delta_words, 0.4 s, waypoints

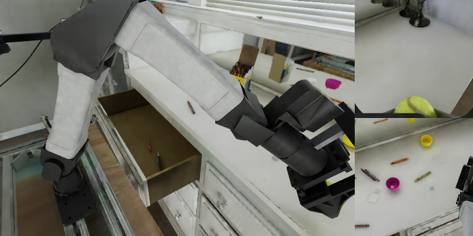R 282 346 235, 81 55 -20, -23 -1 -97, 59. Camera 400, 0 56 83, 100 0 0

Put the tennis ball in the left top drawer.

R left 2 up 22 away 5 cw 1 tipright 2 close 41
